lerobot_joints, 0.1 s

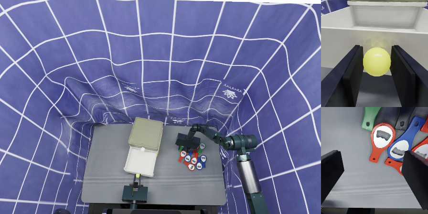R joints 4 97 94 59 7 44 13, 469 -182 105, -18 12 -98, -19 -98 -8, 61. L joints -48 -86 149 -97 118 60 -101, 273 135 108, 97 -3 -24, -3 -100 -1, 26. Camera 74 -3 1414, 49 0 -87, 2 -100 1
{"right_j1.pos": 4.1, "right_j2.pos": 97.4, "right_j3.pos": 94.0, "right_j4.pos": 59.4, "right_j5.pos": 6.7, "right_j6.pos": 44.1, "right_j7.pos": 13.3, "right_grip.pos": 77, "left_j1.pos": -48.4, "left_j2.pos": -85.7, "left_j3.pos": 149.3, "left_j4.pos": -96.8, "left_j5.pos": 117.9, "left_j6.pos": 60.1, "left_j7.pos": -101.4, "left_grip.pos": 32}

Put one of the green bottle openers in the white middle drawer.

{"right_j1.pos": 2.2, "right_j2.pos": 97.4, "right_j3.pos": 85.3, "right_j4.pos": 59.5, "right_j5.pos": 17.4, "right_j6.pos": 41.5, "right_j7.pos": 14.3, "right_grip.pos": 77, "left_j1.pos": -48.4, "left_j2.pos": -85.7, "left_j3.pos": 149.3, "left_j4.pos": -96.8, "left_j5.pos": 117.9, "left_j6.pos": 60.1, "left_j7.pos": -101.4, "left_grip.pos": 0}
